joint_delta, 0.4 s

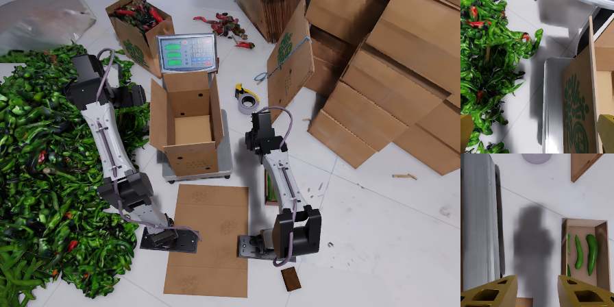R joints 13 80 66 -41 6 6, 360 -115 281, 59 4 -81, 9 -100 1, 28. L joints 27 101 124 -76 13 9, 385 342 432, 61 8 -79, 22 -97 8, 94. Camera -116 -36 1073, 46 2 -89, 8 -100 2

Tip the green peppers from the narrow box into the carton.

R459491370608478479501 L540480501517550519500
